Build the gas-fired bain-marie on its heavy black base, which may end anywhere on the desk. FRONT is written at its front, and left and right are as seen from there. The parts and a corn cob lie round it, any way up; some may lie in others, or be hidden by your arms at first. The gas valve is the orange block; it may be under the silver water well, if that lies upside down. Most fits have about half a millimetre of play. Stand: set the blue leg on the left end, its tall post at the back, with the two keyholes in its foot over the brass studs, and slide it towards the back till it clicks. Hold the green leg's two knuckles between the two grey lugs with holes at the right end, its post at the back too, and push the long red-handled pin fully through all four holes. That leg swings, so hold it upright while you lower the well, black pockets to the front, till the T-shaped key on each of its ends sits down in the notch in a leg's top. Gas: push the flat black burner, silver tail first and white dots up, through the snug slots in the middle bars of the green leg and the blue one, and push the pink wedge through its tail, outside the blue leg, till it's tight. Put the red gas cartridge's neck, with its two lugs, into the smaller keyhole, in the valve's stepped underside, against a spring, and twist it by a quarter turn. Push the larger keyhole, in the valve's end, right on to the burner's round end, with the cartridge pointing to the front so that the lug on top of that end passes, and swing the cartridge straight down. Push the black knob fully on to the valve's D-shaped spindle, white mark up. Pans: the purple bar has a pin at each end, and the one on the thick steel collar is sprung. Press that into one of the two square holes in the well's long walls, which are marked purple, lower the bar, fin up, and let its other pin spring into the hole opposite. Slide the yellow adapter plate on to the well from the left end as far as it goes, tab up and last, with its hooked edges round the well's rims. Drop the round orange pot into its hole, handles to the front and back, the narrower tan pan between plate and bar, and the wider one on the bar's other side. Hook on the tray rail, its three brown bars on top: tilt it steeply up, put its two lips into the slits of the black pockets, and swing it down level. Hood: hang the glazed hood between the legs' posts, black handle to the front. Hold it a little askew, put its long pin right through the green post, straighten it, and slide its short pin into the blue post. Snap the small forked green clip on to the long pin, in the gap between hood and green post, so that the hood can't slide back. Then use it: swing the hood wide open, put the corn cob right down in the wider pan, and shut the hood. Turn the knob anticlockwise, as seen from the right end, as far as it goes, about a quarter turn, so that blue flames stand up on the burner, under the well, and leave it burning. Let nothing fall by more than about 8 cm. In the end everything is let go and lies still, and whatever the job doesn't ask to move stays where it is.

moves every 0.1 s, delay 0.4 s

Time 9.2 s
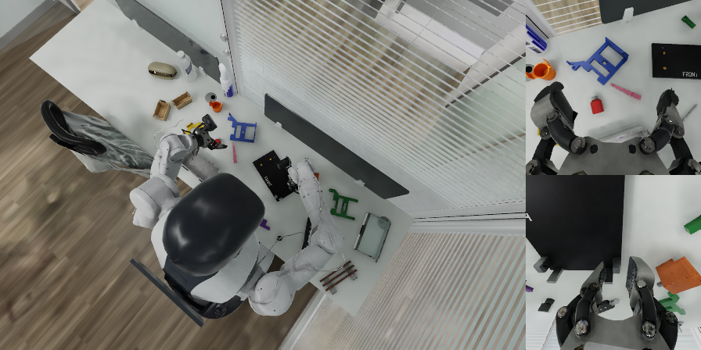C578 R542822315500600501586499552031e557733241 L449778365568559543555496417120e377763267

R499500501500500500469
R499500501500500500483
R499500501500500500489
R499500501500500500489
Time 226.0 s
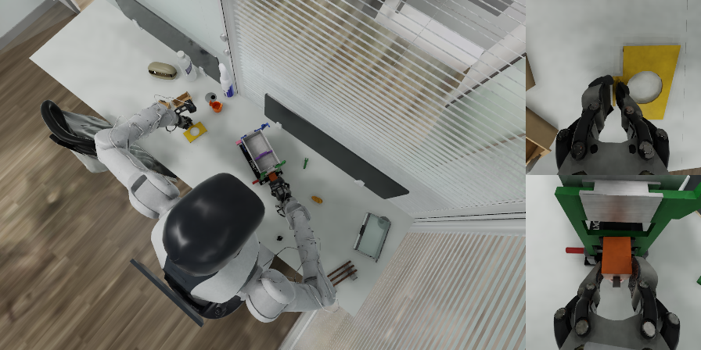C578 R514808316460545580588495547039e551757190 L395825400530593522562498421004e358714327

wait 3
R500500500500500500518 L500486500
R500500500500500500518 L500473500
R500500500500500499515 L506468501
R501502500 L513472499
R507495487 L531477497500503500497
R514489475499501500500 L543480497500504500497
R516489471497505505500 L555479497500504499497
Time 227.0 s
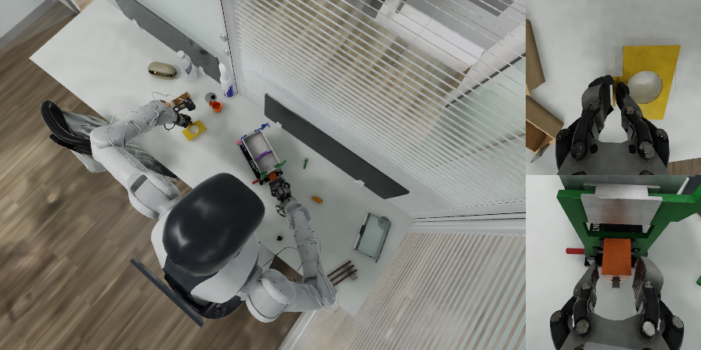C578 R513808316460544580588495547054e552756190 L396818400531593522562498421004e357710328

R514490473496508510500 L557479497500504498497
R514494473494516518466 L548482498501503498497
R516497472492522524466 L536486499501502499497
R513504464487525520478 L528489498
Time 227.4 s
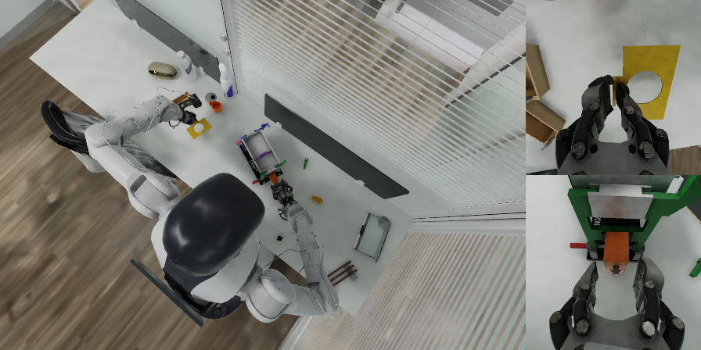C578 R517803309461544581589498545055e554752183 L410809399529594520559499419004e357707328

R514507458483527513495 L526490498500502499497
R504505464479525511500 L534487498500503499497
R498503473477524510500 L545484498500503499497e516529505
R493496488482520510500e491513500 L544483498500503498497e517527505
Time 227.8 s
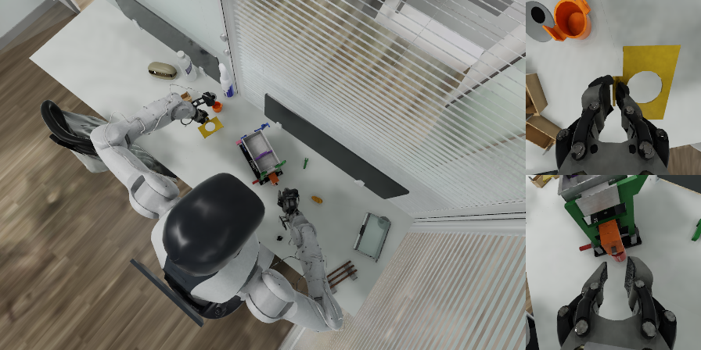C578 R525801298474543586595528514022e554745172 L425803398531593519556499417004e360713330

R490495497486516510500e488521507 L536486498500502497497
R492496500492512510500 L527489499
R494496500496509509500 L525490498
R501499489498513514500 L537487497500502500497
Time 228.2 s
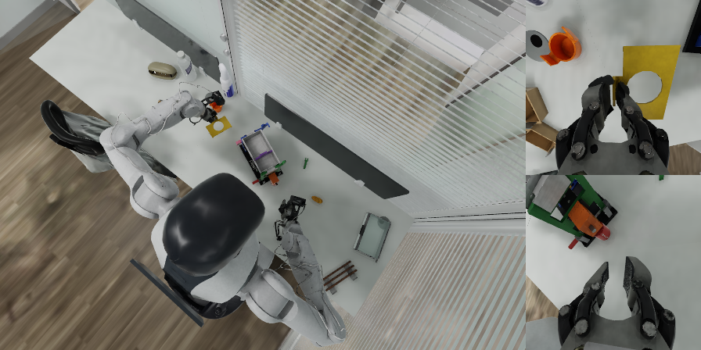C578 R528803287497565576587539470022e553742166 L440798397532593517552498415004e364720332

R503499482500517521500 L551482496500504500497
R511506460498519527500 L555480496500504498497
R514510443496519531500 L548481498500503499497
R512515438487514525500 L534486498
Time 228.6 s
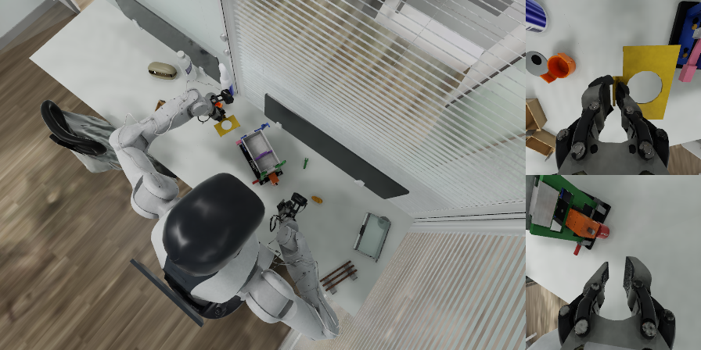C578 R527801287499570571576547455022e550745165 L449795397532593517552498414004e370725334

R504516441480508520500e514445489 L526490498500501499497
R498509458481503513500e505471495 L512495500
R494507468482500509500 L504499499e501492505
R492504476482498507500 L500500500e497489504
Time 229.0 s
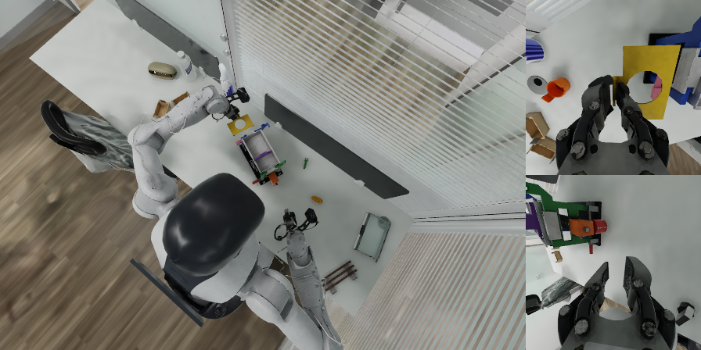C578 R531803268488572569533568434022e549729153 L469787395533593515547498412004e383731339

R491504478481498506500
R489504477476495500500
R489506474474493494500
R485499495484496498500e522506531
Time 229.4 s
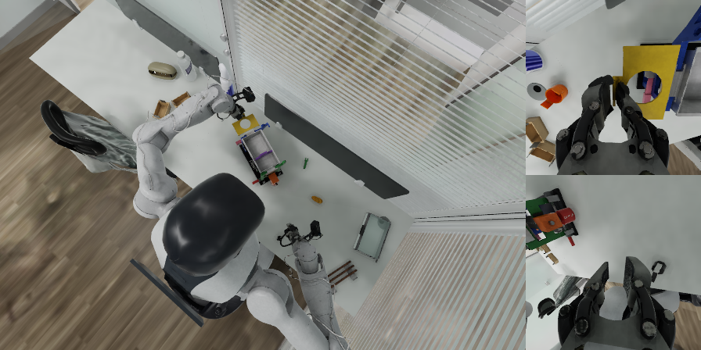C578 R530806253479585548521552417022e553719152 L472786394533593515547498412004e386730341

R493503488483495491500e540480551 Le498492503
R498504485482494489500e543471559 Le498491503
R499508476475492483500e553461589
R503509471473491480500e551460596
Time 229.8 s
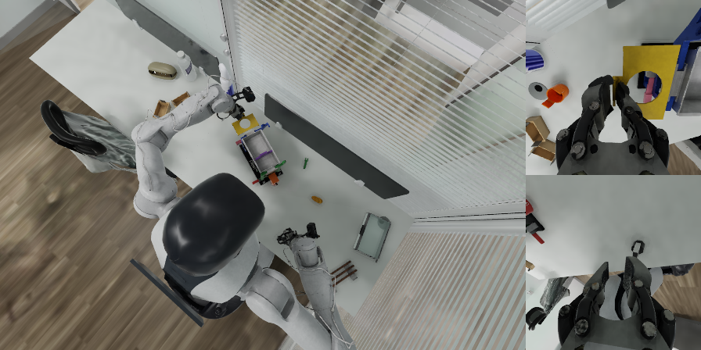C578 R526808247476593528524533409022e556721157 L472786395533593515547498412004e386729341

R511512462470490476500e548457601
R524512457471490474500e541453587
R536511454474490474500e532451569
R543509458479492477500e522455549
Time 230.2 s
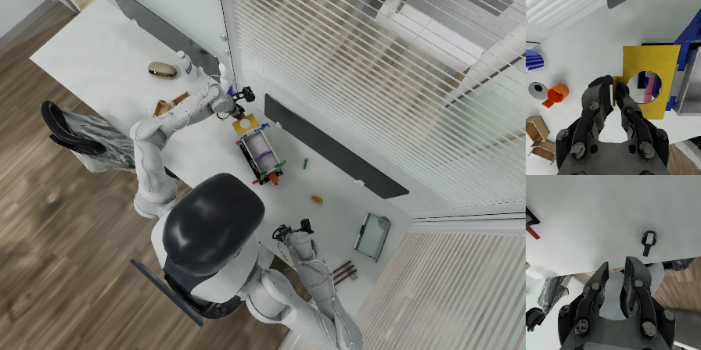C578 R517808251474594523525529408022e564722169 L472786395533593515547498412004e385727342

R537504471487495483500e512467527
R519499491496498493500
R502499499
R499500498
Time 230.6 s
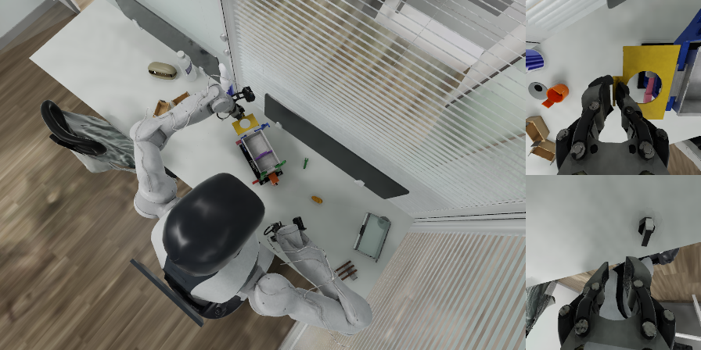C578 R516810245484599504533510406022e571719183 L472786395533593515547498412004e385727342

R498500498
R498500498
R499500498
R499500498
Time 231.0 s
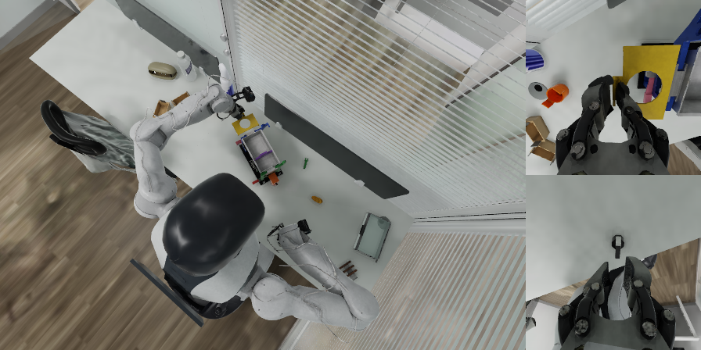C578 R524810241495600498536499407022e573712189 L472786395533593515547498412004e385727342

R499500498
R498501498
R498501498
R498500498
R499500498
R499500498
R498501498
R498501498
R498500498
R499500498
R499500498
R498501498
R498501498
R498500498
R499500498 L501500498
R499500498 L503500496
R498501498 L504500494
R498501498 L504501494
R498500498 L504501494500502500497
R499500498 L504501493e499495502
R499501498 L504501493e499494502
R498501498 L503499495
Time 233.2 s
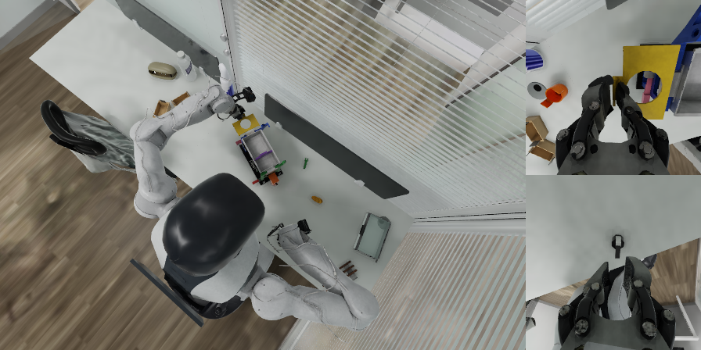C578 R524810241495600497536499407022e573712189 L473786394534593516547498412004e385726342

R498500497 L503499495
R498500497 L502500496
R498500498
R498501498
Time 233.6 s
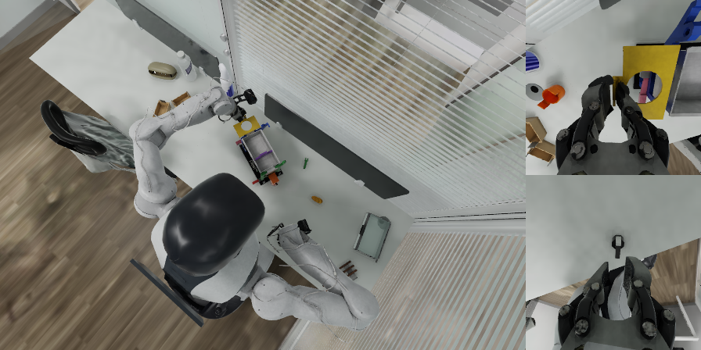C578 R524811241495600498536499407022e573712189 L475786391534593515546498411004e385725342

R498501498
R498500498
R499500498
R499500498
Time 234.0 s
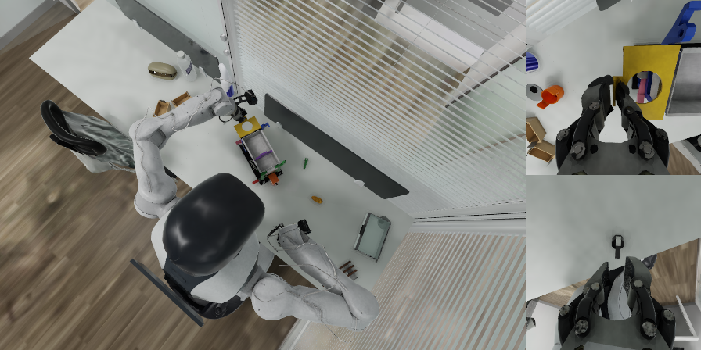C578 R524811241495600498536499407022e573712189 L475786390534593515546498411004e385725342

R498500498
R498500498
R498501498
R498501497
R499500498
R499500498
R498500498
R498500498
R498501498
R499501498
R499500498
R498500498
R498500497
R498500498
R498500498
R498501498
R499501498
R499500498
R498500498
R498500498
R498500498 L501500498
R498501497 L502500496
R499501498 L503500495
R499500498 L502500496
R498500498 L502500496
R498500498 L503500495
R498500498 L504500494
R498501497 L503501495e499494502
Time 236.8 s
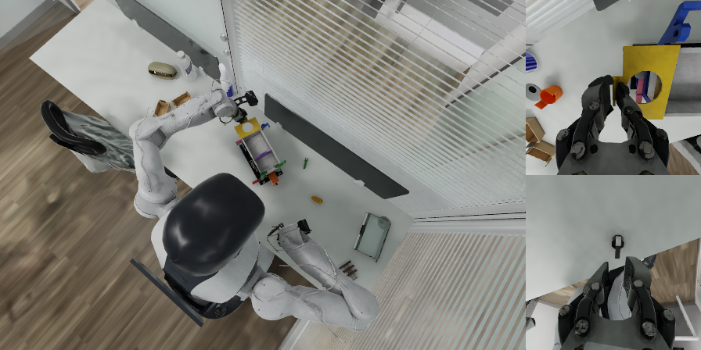C578 R524811241495600498536499407022e573712189 L476786389534593515546498411004e385726342

R498501498 L503501495e499493502
R498500498 L502499496
R498500498 L502499495
R499500498 L502499496
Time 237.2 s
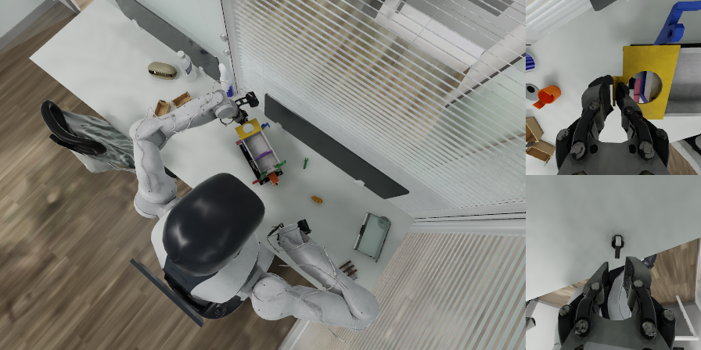C578 R524811241495600497536499407022e573712189 L477786387534593515546497411004e385725342

R499500498 L502499496
R498500498 L503499495
R498500498 L503500495
R498501498 L502500496
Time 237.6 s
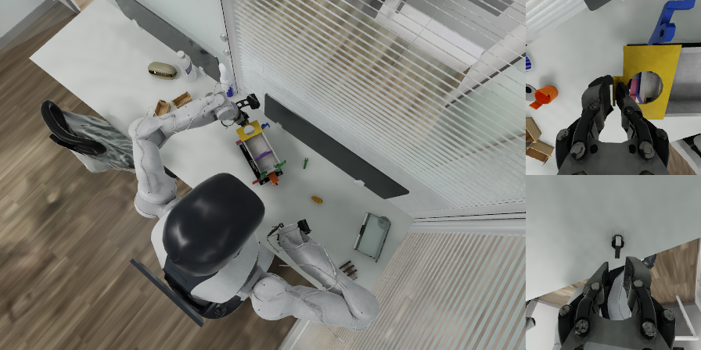C578 R524811241495600497536499407022e573712189 L478786385534593515546498411004e385724343

R499501498 L503500495
R499500498 L504500494
R498500498 L504500493e500495502
R498500498 L503500495e500494502
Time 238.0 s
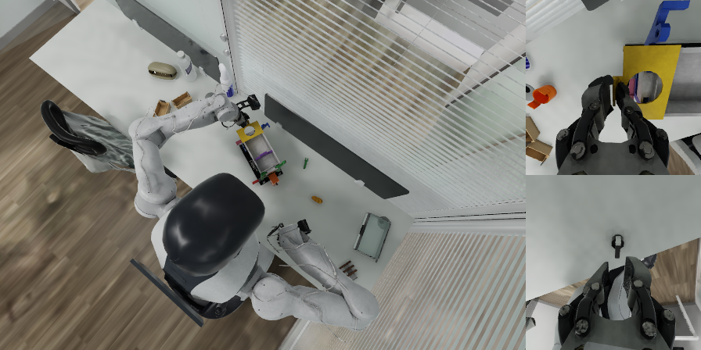C578 R524811241495600497536499407022e573712189 L478786384534593516546498411004e385724343

R498500498 L502500496
R498501498 L503500494
R499501498 L504500493
R499500498 L504500494
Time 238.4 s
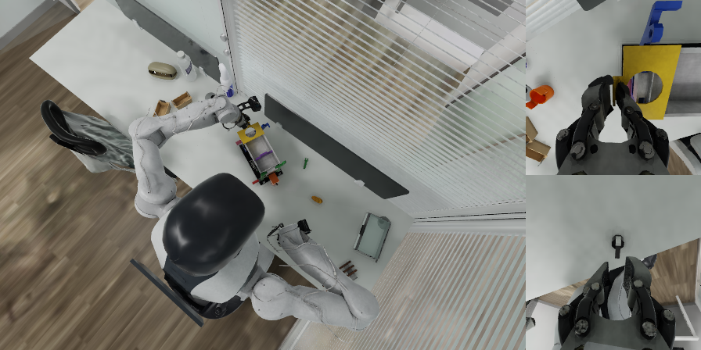C578 R524811241495600497536499407022e573712189 L479786382533593516546498411004e385724343

R499500498 L504500494
R498500498 L504500493
R498500498 L505500492
R498501498 L504500493
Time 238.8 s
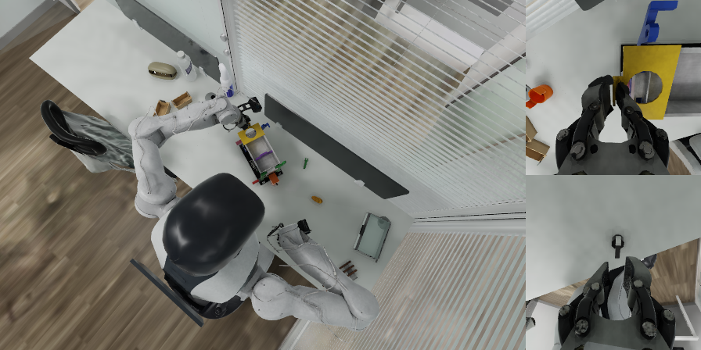C578 R524811241495600497536499407022e573712189 L480786381533593516546498411004e385723343

R499501498 L504500494
R499500498 L504500494
R498500498 L504500493
R498500497 L503500494e500495502
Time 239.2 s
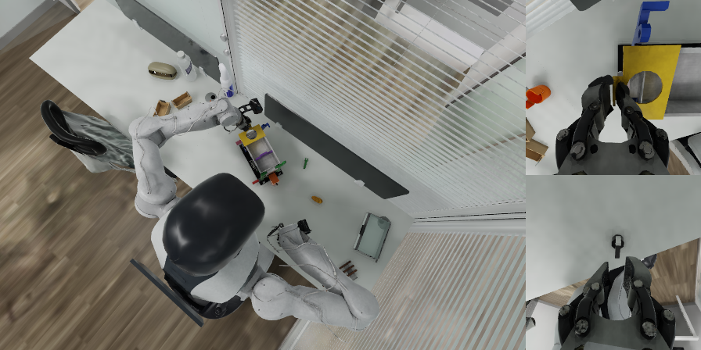C578 R524811241495600497536499407022e573712189 L481786379534593516546498411004e386723343

R498500498 L504500494e501495502
R498500498 L504500494
R499501498 L504500492
R499501498 L503501494
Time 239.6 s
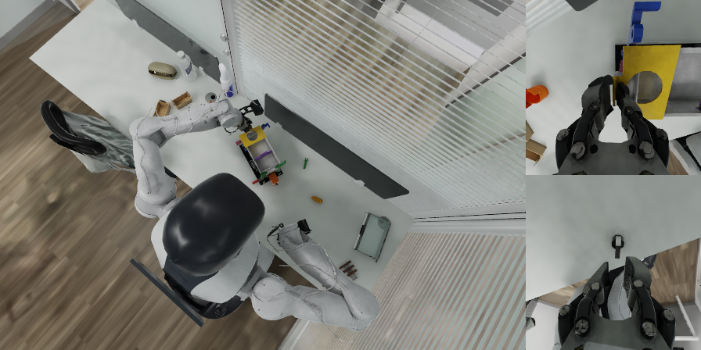C578 R524811241495600497536499407022e573712189 L482786378534593516546498411004e386723343

R498500498 L504500494
R498500498 L504500494
R498500498 L505500492
R498500498 L504500494
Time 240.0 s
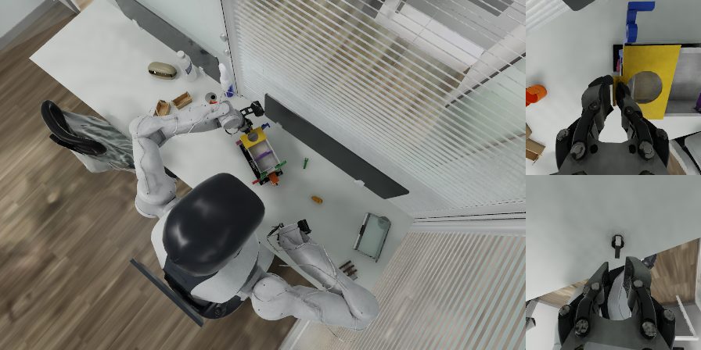C578 R524811241495600498536499407022e573712189 L483786376534593516546498411004e386722344

R498501498 L502500496
R499501498 L502500498
R499500498 L501500498
R498500498
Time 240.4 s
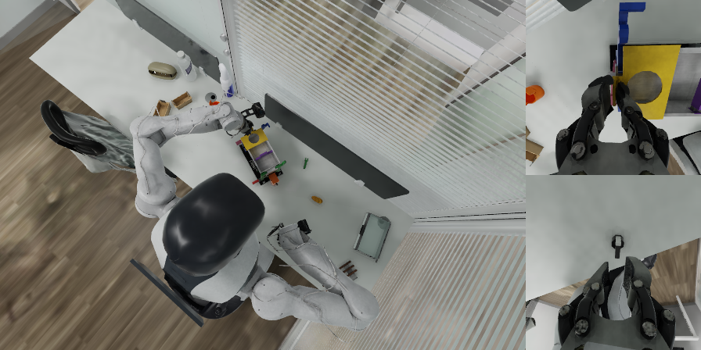C578 R524811241495600497536499407022e573712189 L484786374534593516546498411004e387723344

R498500498
R498500498
R499501498
R499501498
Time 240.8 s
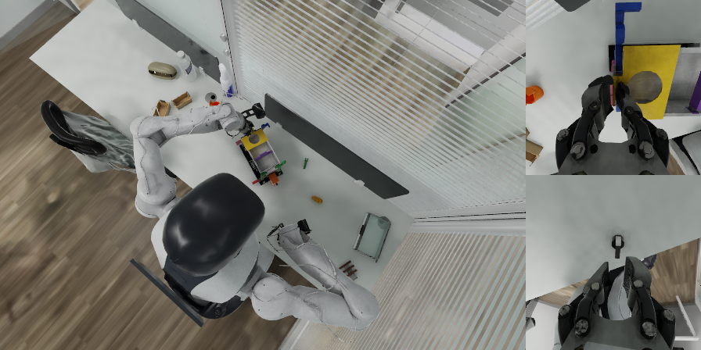C578 R524811241495600497536499407022e573712189 L484786374534593515546498411004e387723344

R498500498
R498500498
R498500498
R499500498
R499501498
R498501498
R498500498
R498500498
R498500498
R498500498
R499500498
R499501498
R498501498
R498500498
R498500498
R498500498
R498500498
R499500498 L502500498499501499497
R499501498 L503501496
R498501498 L502501497
R498500498 L502501497
R498500498 L502501497
R498500498 L502501497
R498500498 L502501498
R499500498 L502501498
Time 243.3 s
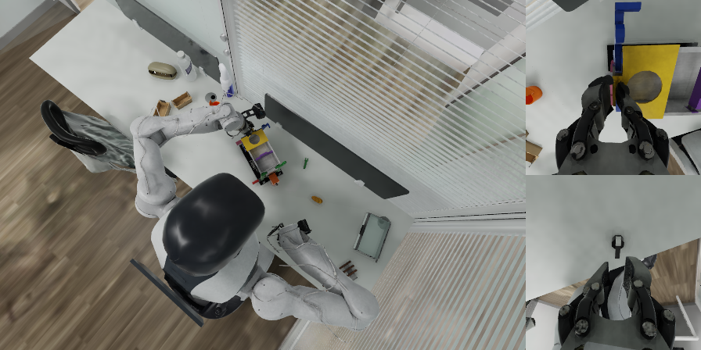C578 R524811241495600497536499407022e573713190 L484786373534593515546497411004e387723344

R499501498 L502501497
R498501498 L502501498
R498500498 L502501498
R498500498 L502501498
R498500498 L502501498
R498500498 L502501498
R499500498 L502501498
R499501498 L502501498
R498501498 L502501498
R498500498 L502501498
R498500498 L502501498
R498500498 L502501498
R498500498 L502501498
R499500498 L502501498
R499501498 L501501498
R498501498 L502501498
R498500498 L502501498
R498500498 L502501498
R498500498 L502501498
R498500498 L501501498
R496509496499502501500 L501501498
R495517495499504501500 L502501498
R497513495 L502501498
R498511496e503494517 L502501498
R498513498e504492521 L501501498
R499512496 L501501498
R498510497499501501500 L502501498
R497508497 L502501498
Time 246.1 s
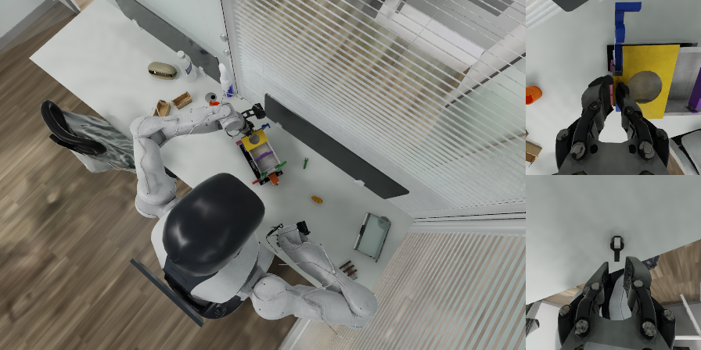C578 R522816240494600498532500405022e574714192 L484786373534593515546497411004e387723344

R497507497e502493516 L501501498
R497508497e502491520 L501501498
R500507497 L502501498
R499507497 L502501498
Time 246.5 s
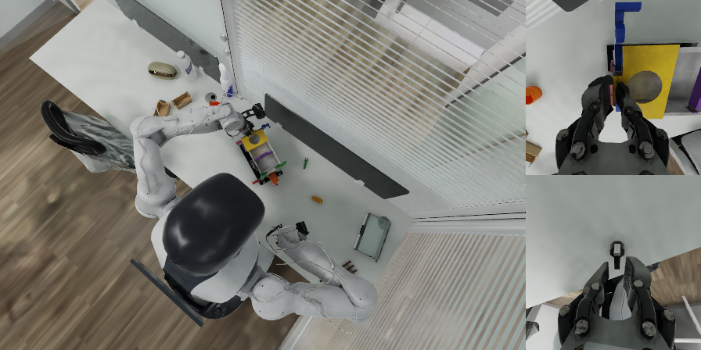C578 R522819240495600498532500405022e574712198 L484786373534593515546497411004e387723344

R498504498499500501478 L501501498
R498502498499500501478e500498506 L501501498
R498501498499500501490e500497505 L502501498
R498501498499500501492 L502501498
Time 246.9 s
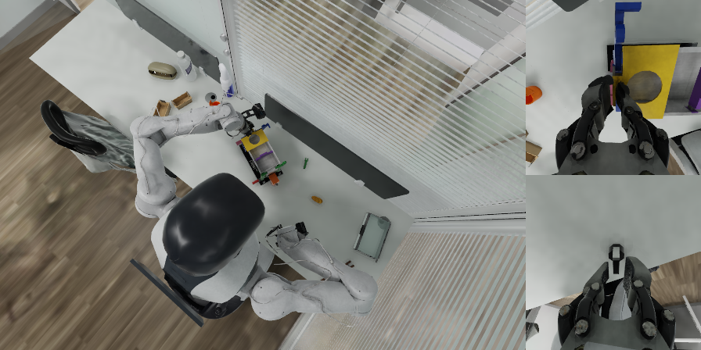C578 R522822240495600498531500405022e575711202 L484786373534593515546497411004e387723344

R498501498499500501492 L501501498
R498501498499500501492 L501501498
R498501498 L502501498
R498501498 L502501498
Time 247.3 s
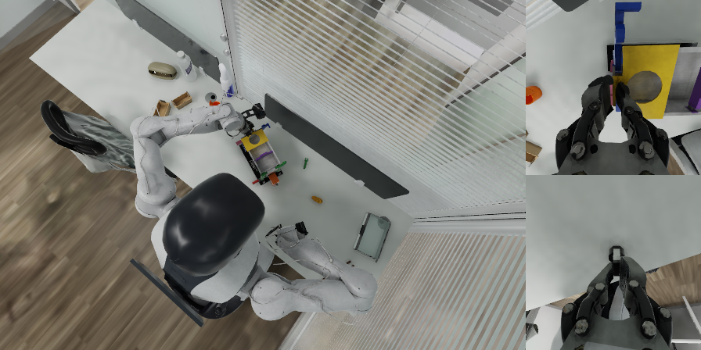C578 R522822240495600498532499405008e575711203 L484786373534593515546497411004e387723344

R498501498 L501501498
R499501498 L501501498
R499501498 L502501498
R499501498 L502501498
R499501498 L501501498
R499501498 L501501498
R499500498 L502501498
R499500498 L502501498
R498488498 L500497500500500500519
R498474498 L499494502501500500519
R501469503502499501492 L494481500501499499514
R503470509503498501492 L488470500500497498500
R503481519507496504492e499478495 L486476506499492496540
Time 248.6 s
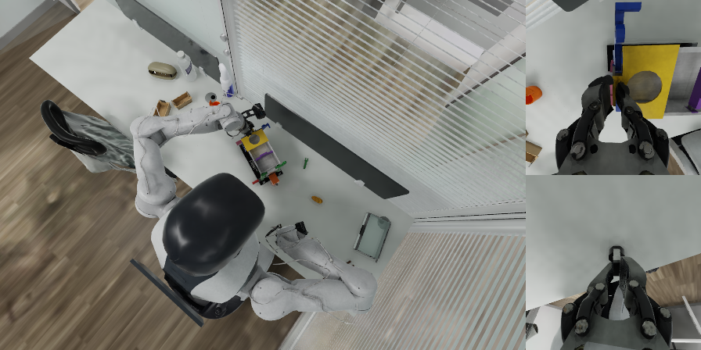C578 R521821239494600496532498405008e575709202 L484786373534593514546497411007e386722344

R503492528511494506492e499482500 L487488510498488494540
R511501541518488506492 L482498514494479490540
R513505553525484508492 L478503517491472486538
R516507552529483510492 L473506520489467486526
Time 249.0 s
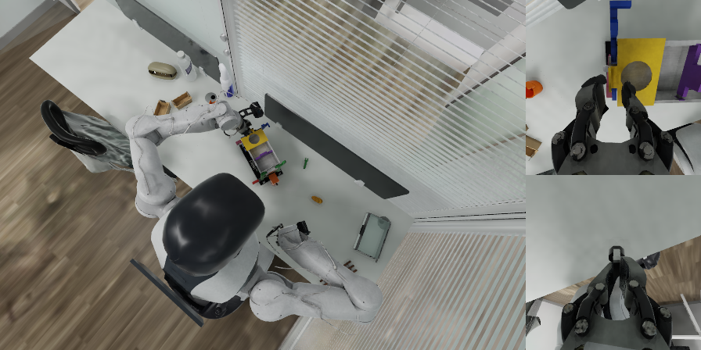C578 R521810243490600502534505406008e575704197 L481777372536592514550494413034e382720343

R518508548530482510492 L473507520488465486512
R519509536528482509492 L473507521490464486500
R517509527526482508492e500523500 L472508521491464487500
R513509515520486506492e500523501 L471509520490464489500
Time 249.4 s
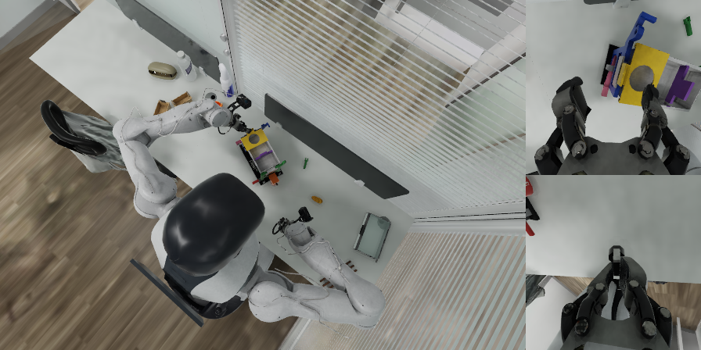C578 R525811266474590534551543425008e574702195 L475777376547586517574471440089e372717338

R511508508516490504492 L471509521490464490500
R506506503512491501492 L475508519491468491500
R505505503511493500492 L478508517492471492500
R505502507519490498492 L484506514495479495500e496507493
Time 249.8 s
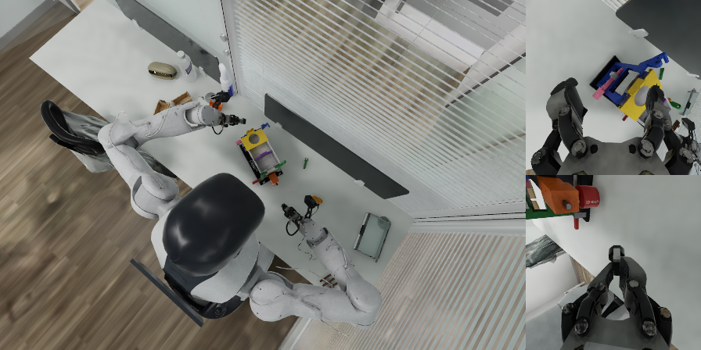C578 R531812280453567558558573463008e574707195 L466779384553579530584447491091e362715332

R507502508527487496492 L488504511497486497500e498508495
R505503508531487493492 L489504511495484495500
R502503508533489490492 L487505514494480494500
R496501511534492487492e490537495 L484508518492473491500
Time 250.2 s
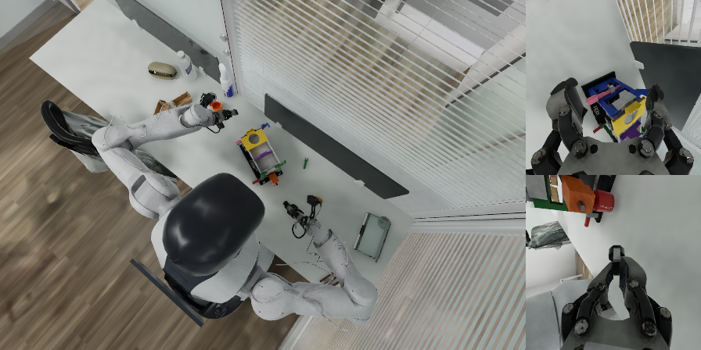C578 R532812283443552564561578491008e574714197 L458782390548578541573439531091e359715329

R493501513534496485492e488537495 L482510522489466489500
R488500516533503483492 L480512523488464489500
R483500517531507481492 L483511523488464488500e512531494
R479498515524508483492 L484511523487463489500
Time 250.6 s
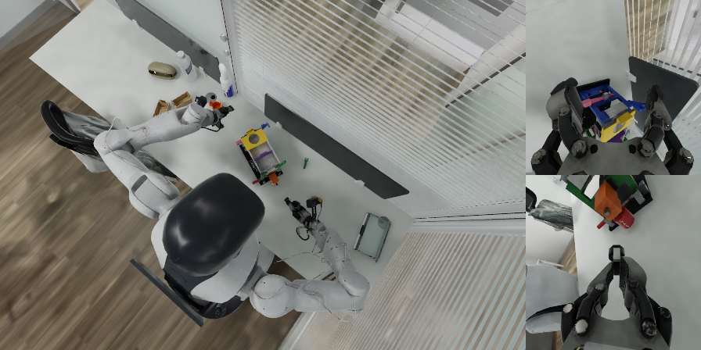C578 R533810288437526573570560539008e572725200 L454784394543577546553437557091e359721326

R479498513518509486492 L484511524487463490500
R484498510512506490492 L486510524487463491500
R487499506507503493492 L486512523487462492500
R495499504504502496492e496506496 L488512524487462493500
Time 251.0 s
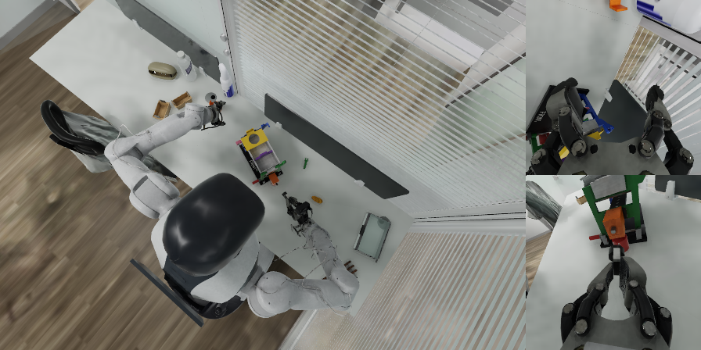C578 R528809295448508585585517550008e568736199 L447790402530581550504447585091e364733324

R497499501e497504496 L488513523487462493500
L489512522489465494500
R500502499 L489512520490468494500
R500502499 L491508516492475495500
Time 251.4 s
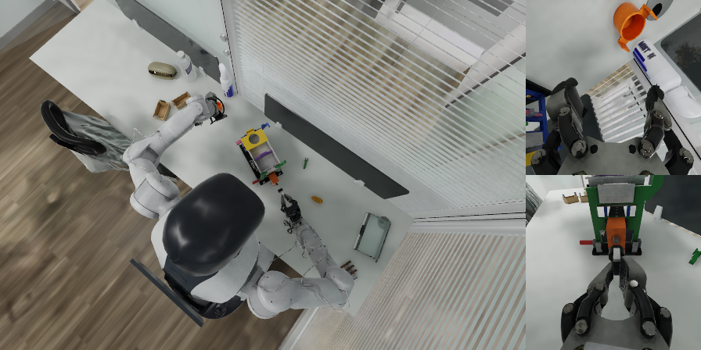C578 R523807298454502589589500546008e566740199 L441796411514588545451466581091e376744326

R500502499 L493505511494482497500
R500502500 L492505510495484497500e510492511
R500502500 L492507510495483496500e510490511
L489508513493480496500
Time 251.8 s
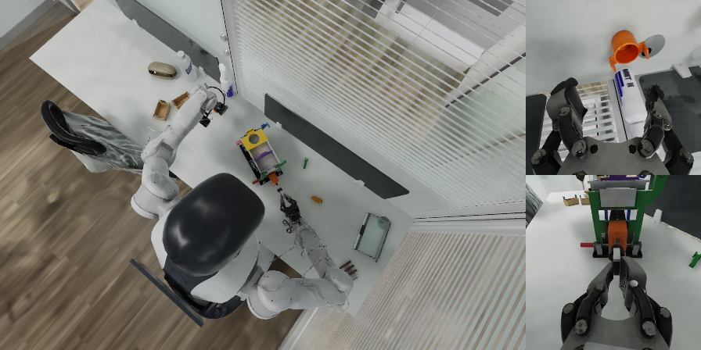C578 R523807298454501589589500546008e565741199 L438801418504593536418482555091e389747330

L490509514491477494500
L493507510492482495500
L495504507494488497500
L497502504497494498500
